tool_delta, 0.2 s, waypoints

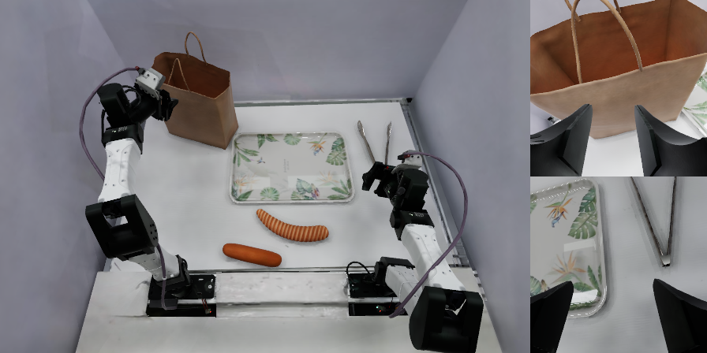R 346 826 470, -2 41 91, 97 22 -8, 83. L -305 644 656, 45 15 88, 85 24 -47, 45. Camera 969, -2 87 50, 100 2 0

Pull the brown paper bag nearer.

R500500500 L512477501507503500501
